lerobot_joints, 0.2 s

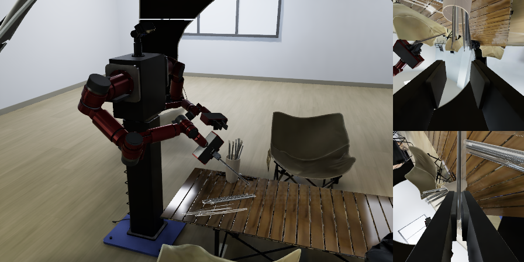R joints 150 -76 19 73 76 -48 -96, 492 -117 245, 24 68 -69, -50 -53 -69, 4. L joints -71 -66 134 -119 33 14 133, 425 218 286, 75 -63 -21, 61 78 -16, 31. Camera 952 -1674 976, -32 88 -34, 94 34 0
{"right_j1.pos": 150.3, "right_j2.pos": -76.3, "right_j3.pos": 19.1, "right_j4.pos": 73.1, "right_j5.pos": 75.8, "right_j6.pos": -47.7, "right_j7.pos": -95.8, "right_grip.pos": 6, "left_j1.pos": -70.9, "left_j2.pos": -66.0, "left_j3.pos": 133.8, "left_j4.pos": -119.4, "left_j5.pos": 33.5, "left_j6.pos": 14.1, "left_j7.pos": 133.3, "left_grip.pos": 39}

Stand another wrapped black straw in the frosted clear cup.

{"right_j1.pos": 147.4, "right_j2.pos": -82.1, "right_j3.pos": 27.4, "right_j4.pos": 75.5, "right_j5.pos": 65.7, "right_j6.pos": -47.5, "right_j7.pos": -70.7, "right_grip.pos": 4, "left_j1.pos": -70.9, "left_j2.pos": -66.0, "left_j3.pos": 133.8, "left_j4.pos": -119.4, "left_j5.pos": 33.5, "left_j6.pos": 14.1, "left_j7.pos": 133.3, "left_grip.pos": 38}
